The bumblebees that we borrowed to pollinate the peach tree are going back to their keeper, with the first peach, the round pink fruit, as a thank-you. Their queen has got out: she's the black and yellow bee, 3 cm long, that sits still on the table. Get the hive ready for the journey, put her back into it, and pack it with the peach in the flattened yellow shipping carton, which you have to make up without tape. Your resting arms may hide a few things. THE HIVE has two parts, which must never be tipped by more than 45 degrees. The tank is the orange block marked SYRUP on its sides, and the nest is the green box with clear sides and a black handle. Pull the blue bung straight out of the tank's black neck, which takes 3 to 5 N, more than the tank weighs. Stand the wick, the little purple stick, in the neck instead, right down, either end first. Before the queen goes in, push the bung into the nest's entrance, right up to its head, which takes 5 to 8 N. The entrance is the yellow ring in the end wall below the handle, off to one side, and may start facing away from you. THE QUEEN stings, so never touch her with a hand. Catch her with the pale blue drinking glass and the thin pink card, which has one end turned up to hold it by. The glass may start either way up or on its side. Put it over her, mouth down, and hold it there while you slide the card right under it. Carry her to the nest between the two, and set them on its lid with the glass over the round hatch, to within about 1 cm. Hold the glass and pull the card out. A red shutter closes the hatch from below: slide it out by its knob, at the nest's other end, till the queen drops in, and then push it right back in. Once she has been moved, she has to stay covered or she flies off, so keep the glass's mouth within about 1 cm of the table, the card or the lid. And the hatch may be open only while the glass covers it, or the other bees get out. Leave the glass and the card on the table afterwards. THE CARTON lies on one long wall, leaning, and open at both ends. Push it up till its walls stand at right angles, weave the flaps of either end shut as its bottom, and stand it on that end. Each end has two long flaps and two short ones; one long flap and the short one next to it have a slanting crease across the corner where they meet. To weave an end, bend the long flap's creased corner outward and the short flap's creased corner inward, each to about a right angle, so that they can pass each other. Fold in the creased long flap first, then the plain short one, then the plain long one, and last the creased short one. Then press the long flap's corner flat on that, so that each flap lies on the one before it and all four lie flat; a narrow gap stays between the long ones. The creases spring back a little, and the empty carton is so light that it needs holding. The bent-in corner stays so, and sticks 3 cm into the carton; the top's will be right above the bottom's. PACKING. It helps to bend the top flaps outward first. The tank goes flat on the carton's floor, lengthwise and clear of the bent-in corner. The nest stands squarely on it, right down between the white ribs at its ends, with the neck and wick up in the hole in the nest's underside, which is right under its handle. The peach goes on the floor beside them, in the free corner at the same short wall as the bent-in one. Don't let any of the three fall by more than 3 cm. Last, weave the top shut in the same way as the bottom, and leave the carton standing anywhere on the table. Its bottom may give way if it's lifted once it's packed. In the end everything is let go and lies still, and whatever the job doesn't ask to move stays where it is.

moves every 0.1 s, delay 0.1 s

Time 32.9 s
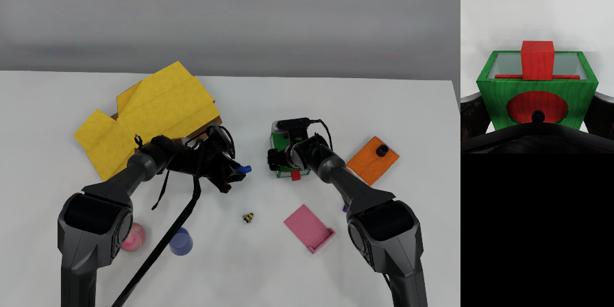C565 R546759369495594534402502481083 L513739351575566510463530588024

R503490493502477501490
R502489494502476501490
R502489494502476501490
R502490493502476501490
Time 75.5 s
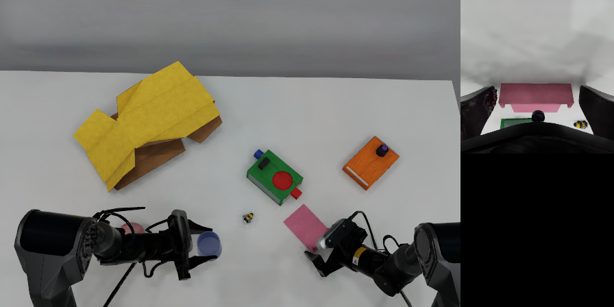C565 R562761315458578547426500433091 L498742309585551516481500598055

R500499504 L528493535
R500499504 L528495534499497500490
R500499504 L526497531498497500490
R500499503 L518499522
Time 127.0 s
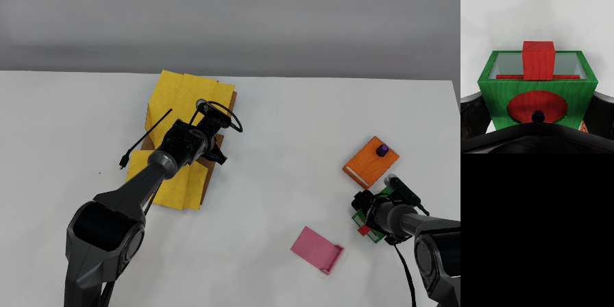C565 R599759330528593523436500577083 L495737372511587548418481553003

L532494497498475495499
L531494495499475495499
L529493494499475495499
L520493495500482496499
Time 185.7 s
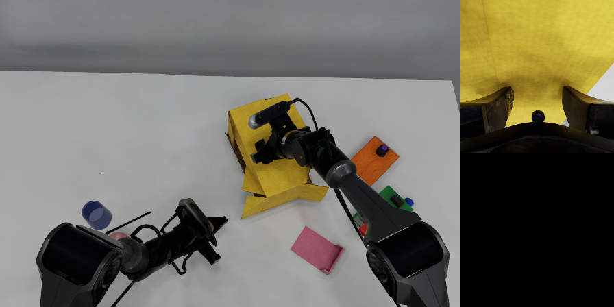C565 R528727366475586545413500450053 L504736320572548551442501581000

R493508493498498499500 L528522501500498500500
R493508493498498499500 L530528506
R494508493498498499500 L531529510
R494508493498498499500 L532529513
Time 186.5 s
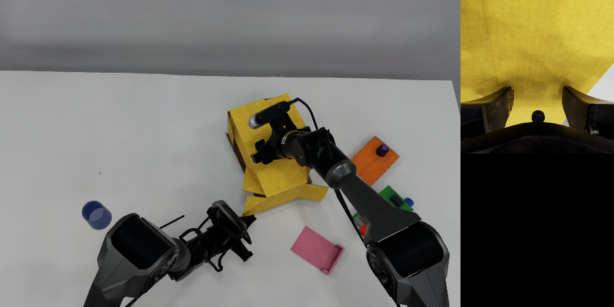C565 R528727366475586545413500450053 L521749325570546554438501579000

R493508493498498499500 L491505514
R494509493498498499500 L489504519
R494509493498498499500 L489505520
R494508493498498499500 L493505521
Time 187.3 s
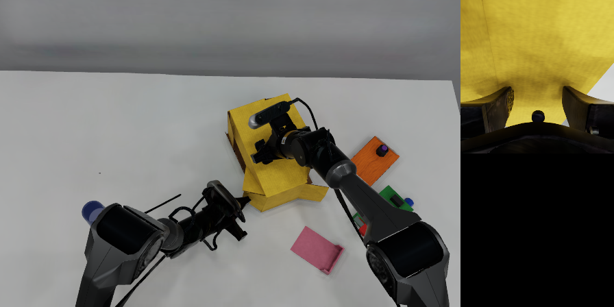C565 R528727366475586545413500450053 L518748337570546554439501579000

R494508493498498499500 L505506512
R494509493498498499500 L503506508
R493508493498498499500 L504506508
R494508493498498499500 L505505507
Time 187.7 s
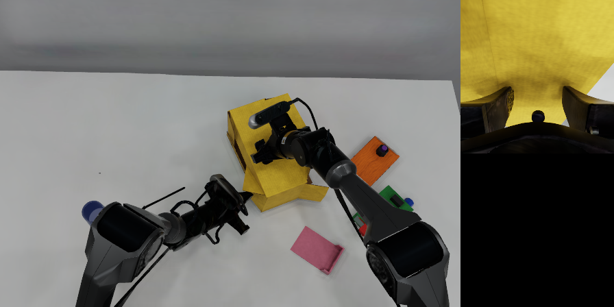C565 R528727366475586545413500450053 L519749340570547554439501579000

R494509493498498499500 L506505507
R494508493498498499500 L507504507
R493508493498498499500 L507504507
R494508493498498499500 L506504506
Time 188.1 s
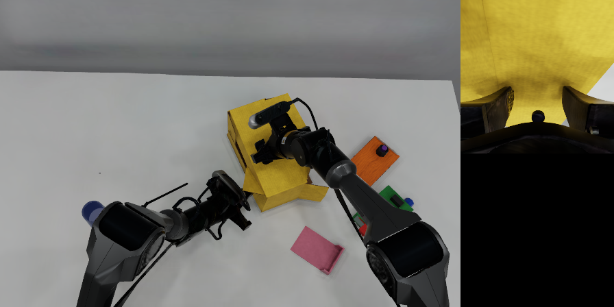C565 R528727366475586545413500450053 L520749343570547554438501579000

R494508493498498499500 L505504503
R494509493498498499500 L504504501
R494508493498498499500 L504504500
R494508493498498499500 L504503500
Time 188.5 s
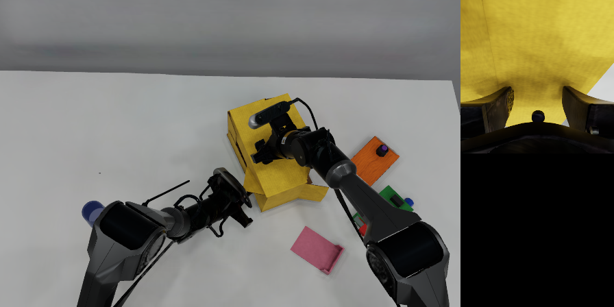C565 R528727366475586545413500450053 L520749344569548554438501578000

R493508493498498499500 L504503499
R494508493498498499500 L504503499
R494508493498498499500 L504503499
R493508493498498499500 L503502499
R494508493498498499500 L503501499
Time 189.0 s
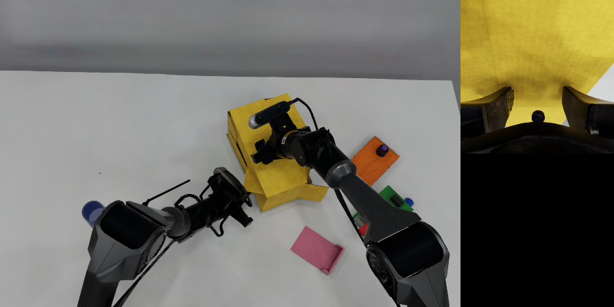C565 R528727366475586545413500450053 L521750345569548554437502578000

R493508493498498499500 L502500498
R493508493498498499500 L502500498
R494508493498498499500 L502500498
R494508493498498499500 L502500498
R494508493498498499500 L502500498
R493508493498498499500 L502500498
R494508493498498499500 L501500498
R494508493498498499500 L501500499
R494508493498498499500
R494508493498498499500
R493508493498498499500
R493508493498498499500
R494508493498498499500 L490494492
R494508493498498499500 L478488486
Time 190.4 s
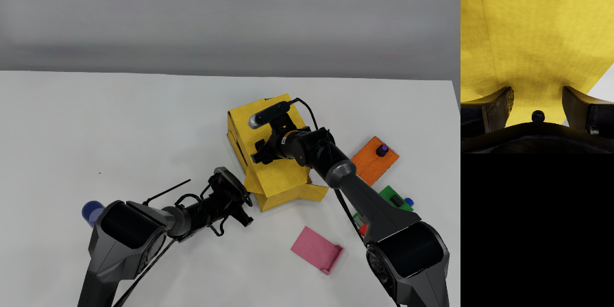C565 R528727366475586545413500450053 L521750344569548554438502578000

R493508493498497499500 L468468481501498500500
R494509493498498499500 L461451483501495499500
R494508493498498499500 L457440486502492499500
R494508493498498499500 L455439486501492499500
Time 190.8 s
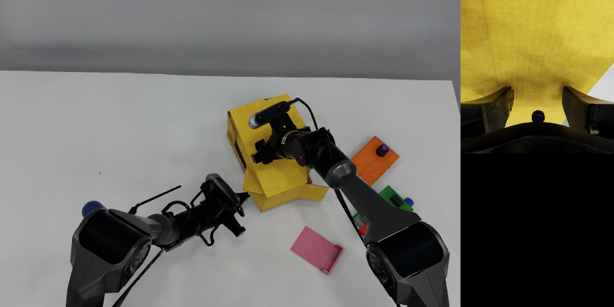C565 R528727366475586545413500450053 L515739337571548553440501580000

R494508493498498499500 L463453490499492500500
R493508493498497499500 L471465496498492501500
R494508493498498499500 L486484508497493501500
R494508493498498499500 L497496516497493501500
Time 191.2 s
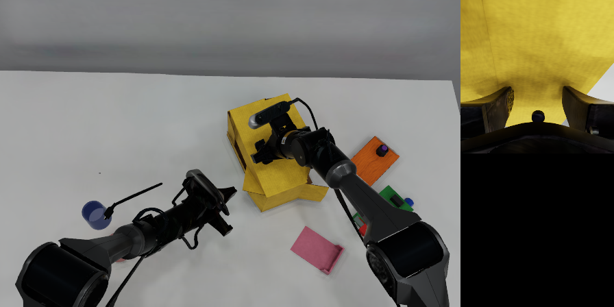C565 R528727366475586545413500450053 L508722334568546557436500577000

R493508493498498499500 L509507524497495500500
R494508493498498499500 L517514529498495500500
R494508493498498499500 L519520532497495500500
R494508493498498499500 L510516525497495500500
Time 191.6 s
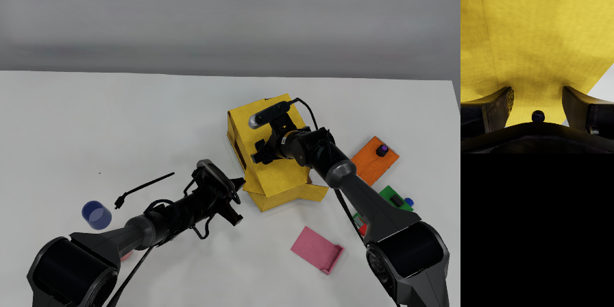C565 R528727366475586545413500450053 L516724341568546557435500576000

R494508493498498499500 L502513518498495501500
R493508493498498499500 L497512513498495501500
R494508493498498499500 L493518505498495501500
R494509493498498499500 L489523498498495501500
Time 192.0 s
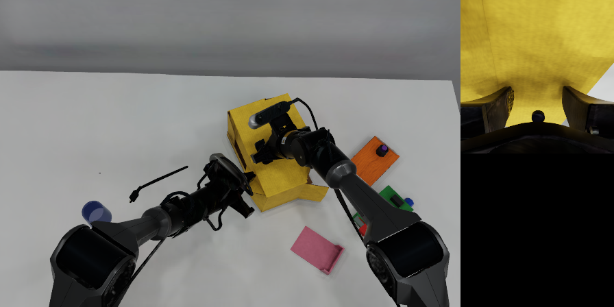C565 R528727366475586545413500450053 L519727344567547557435500576000

R494508493498498499500 L488526494499496500500
R494508493498498499500 L489527492499496499500
R493508493498498499500 L490519496499496499500
R494508493498498499500 L494517499499496500500
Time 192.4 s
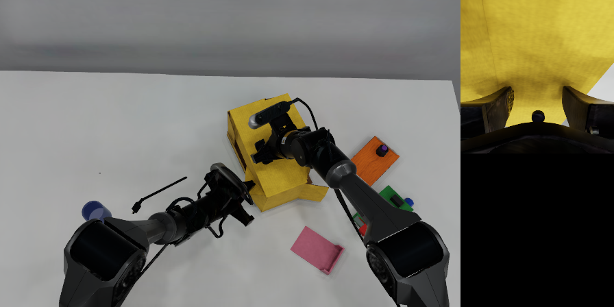C565 R528727366475586545413500450053 L519735341567547557435501576000

R494508493498498499500 L496517500499496500500
R494508493498498499500 L498517500499496500500
R494508493498498499500 L496513502499496500500
R494508493498498499500 L498510503499497500500
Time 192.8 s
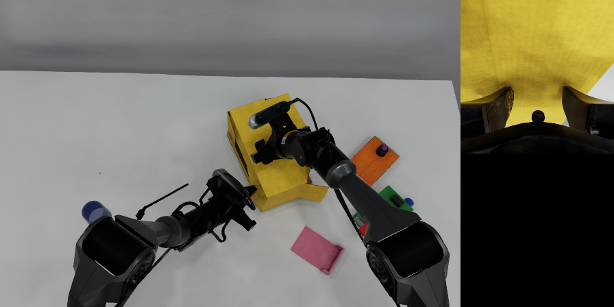C565 R528727366475586545413500450053 L521738340567547558434501575000

R494508493498498499500 L501511502
R494508493498498499500 L503511502
R493508493498497499500 L503511502
R494508493498498499500 L503508503
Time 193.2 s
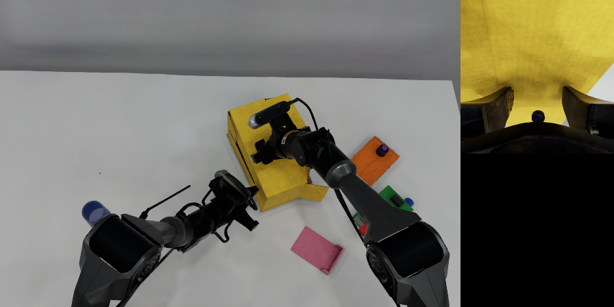C565 R528727366475586545413500450053 L522740340566547558433502574000

R494508493498498499500 L502505504
R494508493498498499500 L500503505
R493508493498497499500 L499501504
R493508492498497499500 L498500504
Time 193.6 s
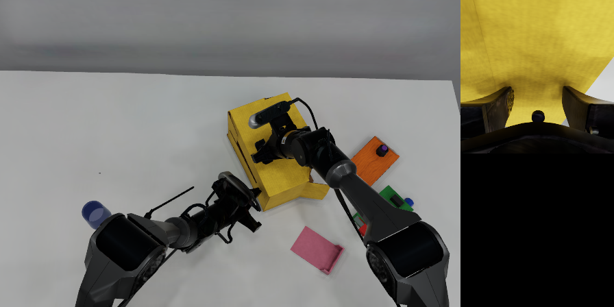C565 R528727366475586545413500450053 L523742340566548558433502574000

R493508492498497499500 L498500504
R493508492498497499500 L498500504
R493509492498497499500 L497500504
R494508493498497499500 L498499504
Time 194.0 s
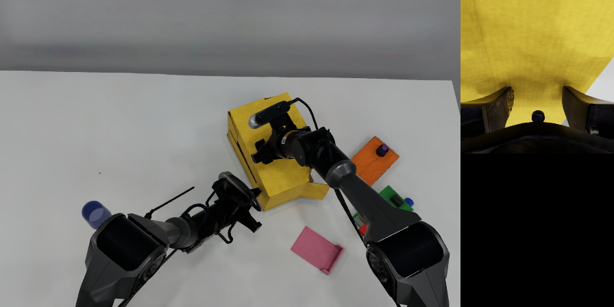C565 R528727366475586545413500450053 L523742340566548558433502574000

R493508492498497499500 L498499504
R494508492498497499500 L498499503
R494508493498497499500 L498498503
R494508493498497499500 L498498503
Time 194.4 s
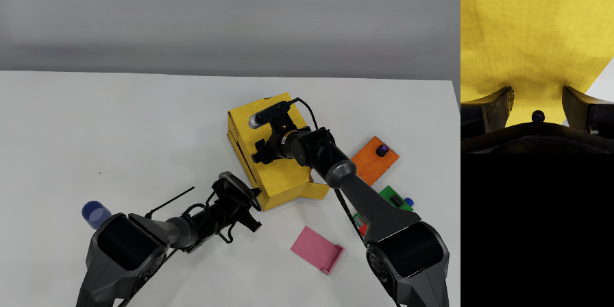C565 R528727366475586545413501450053 L523743340565548558433502574000

R494509492498497499500 L498498502
R494509492498497499500 L499498502
R494508492498497499500 L499498502
R494508493498497499500 L499498502
R494508493498497499500 L499498502
R494509492498497499500 L499499502
R494508493498497499500 L499499502
R494509492498497499500 L499499501
R494508492498497499500 L499499501
R494509493498497499500
R494509493498497499500
R494508492498497499500
R494508492498497499500
R494509492498497499500
R494508493498497499500 L486496495499498501500
R494508493498497499500 L472493490498497502500
R494508492498497499500 L472494489498497502500
R494508492498497499500 L465495489494495505500
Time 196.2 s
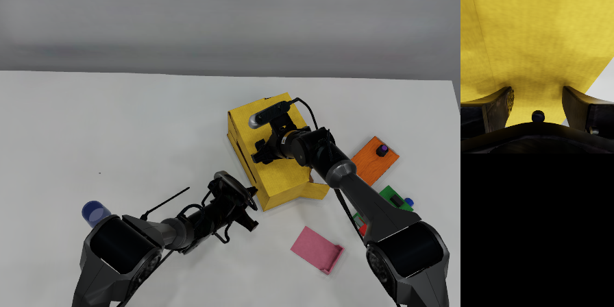C565 R528727366475586545413501450053 L520740340564548560431502572000

R494508493498498499500 L461495488491494507500
R494509493498498499500 L459495487489493509500
R495507494498498499500 L456498486487492510500
R496505495498498499500 L454499485486492510500
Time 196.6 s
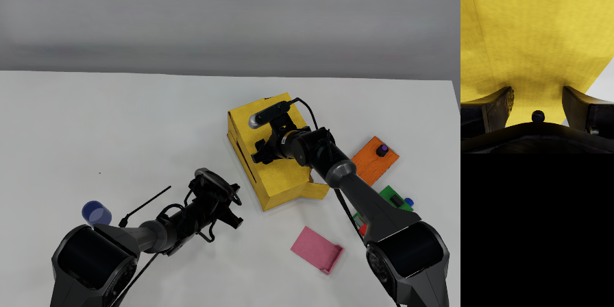C565 R528727366475586545413501450053 L509734339557553563425503566000

R497504496498498499500 L456499485487493510500
R498502497498498499500 L455499484487492510500
R499500499498498499500 L454499484487492511500
R500500499 L459501485488492510500
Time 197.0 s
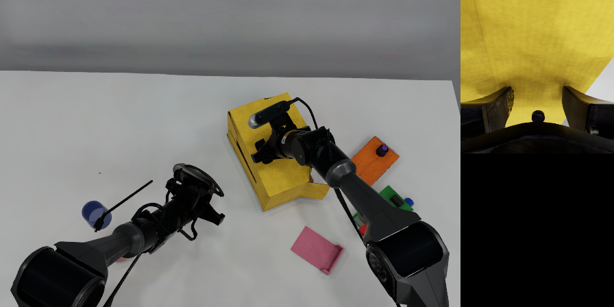C565 R528727366475586544413500450053 L496729338547562562419503558000

R500497500 L461502485491493513500
R499494501 L463503486493493515500
R498492501 L458501485490492515500
R497489501 L453499484486490513500
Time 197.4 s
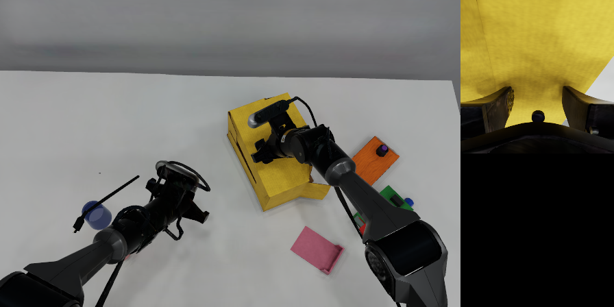C565 R528727366476587542414500449053 L484725336533571562414496551000

R497488502 L461500485487492509500
R499474501500501502500 L469501487487496504500
R501459500499504504500 L477501487488497499500
R502449501499507506500 L480501487489498497500
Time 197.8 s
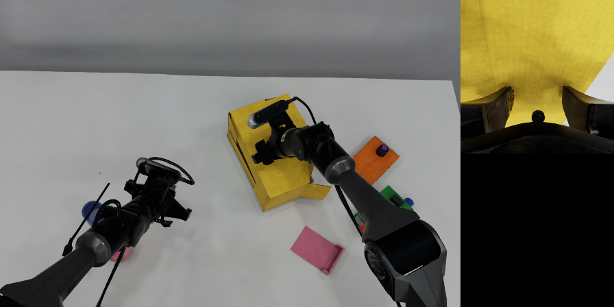C565 R529727364477590537414500448053 L474723335524578557410496543000

R504437504499512510500 L488503488492499498500
R505425508501516513500 L495505489494501500500
R501428514506513513500 L499506490495501500500
R498433517510510512500 L500506491495502501500
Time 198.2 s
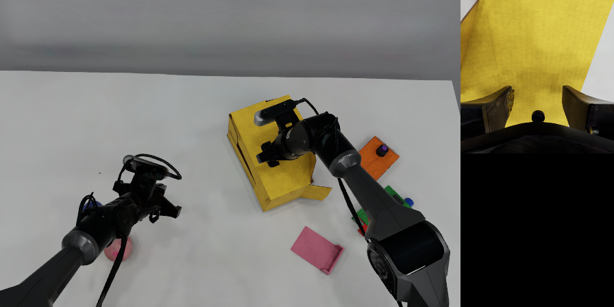C565 R533721358481595524409491460053 L469721334524580554409500541000

R499438515508512513495 L500506491496502501500
R502438511505517515495 L500506491496501501500
R506438510503521517495 L500505492497501501500
R507441509503522517500 L499505494
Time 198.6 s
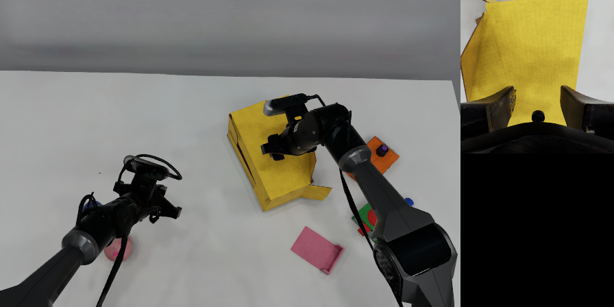C565 R536716357479596520405484474048 L470722333525581553409501541000

R507447509503522517500 L499504495
R507451509503522517500 L500503497
R507455508503523517500 L500501498
R508457507502523517500
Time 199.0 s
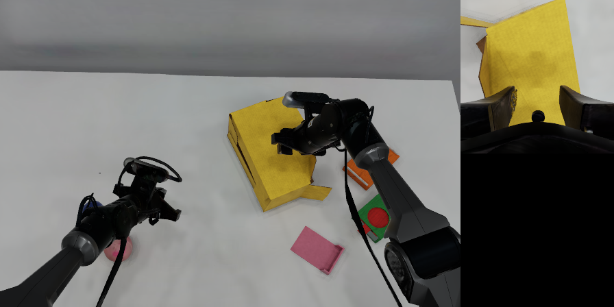C565 R540713354473595515404473499047 L469723332524582552409501541000

R508459507502523517494
R508459508502522516494
R509459508502522516495
R509460508502523515500
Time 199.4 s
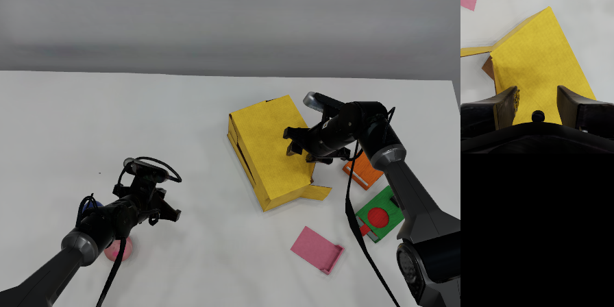C565 R544713352468594511409466522041 L469723332524582552409501541000

R509460508502523515500
R509460508502523515500
R510461509502523515500
R511462509502523514500
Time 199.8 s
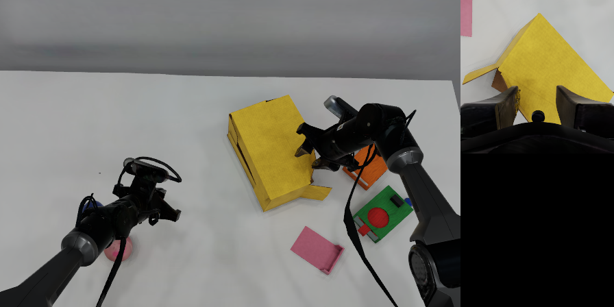C565 R548712349461592508420462546040 L469723332524582552409501541000

R511462509502524514494
R511463509502524513494
R511463509502524513495
R512463510502524513500
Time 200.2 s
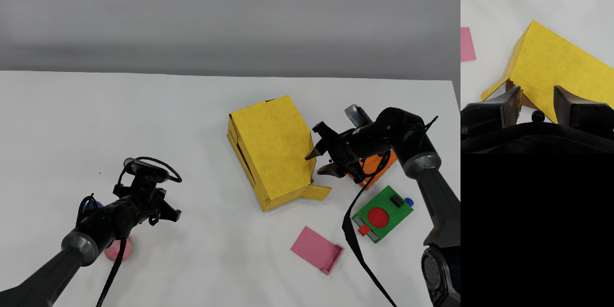C565 R552712345453588506439462570033 L469723332524582552409501541000

R513464511502524513500
R513465511502524512500
R514466511502524512500
R514467510502524511500
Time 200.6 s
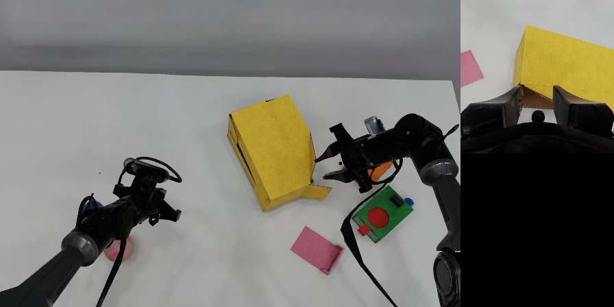C565 R556711342445583507461467586033 L469723332524582552409501541000

R515469511502524511494
R515472511502524510494
R516477512501524510495
R517482513501525510500
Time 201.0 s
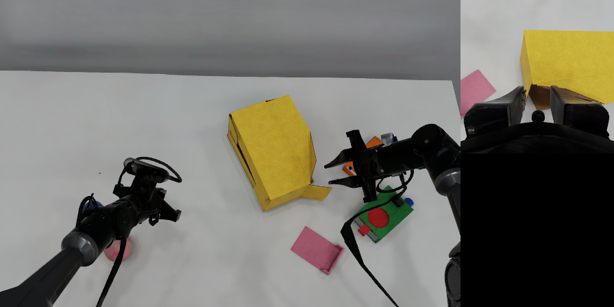C565 R560712339440579507480476595027 L469723332524582552409501541000

R517493515501524509500
R518504517501523507500
R515500520504518504500
R514507522505514503500
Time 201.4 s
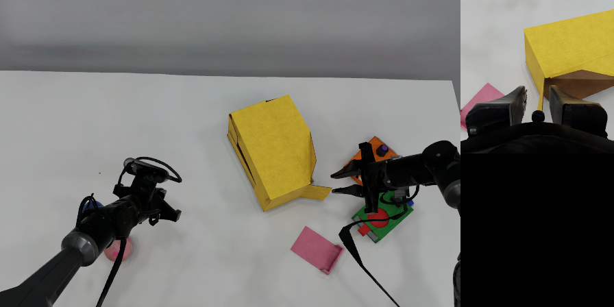C565 R563718335433574510503489599025 L469723332524582552409501541000

R513513522505511502500
R513519522505510501500
R513512523507509499500
R513507523508509498500
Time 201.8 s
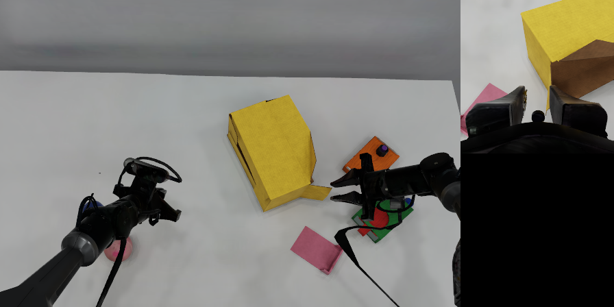C565 R564727334430571508508497600025 L469723332524582552409501541000

R513504524508509498500
R513504525508509498500
R513502525508508498500
R513499525509507497500
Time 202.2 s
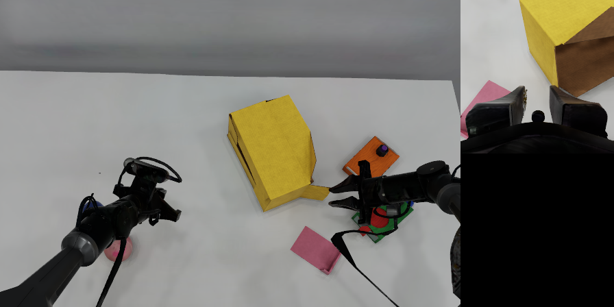C565 R565735333429570507511501599025 L469723332524582552409501541000

R512496525509507496500
R512495525509507496500
R512495525509507496500
R513495525509507496500
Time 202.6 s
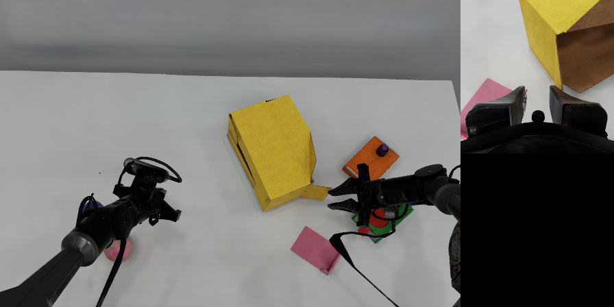C565 R565738333428569507512502599025 L469723332524582552409501541000

R513495525509507496500
R513492525509507496500
R512489525510506496500
R512487525510506495500
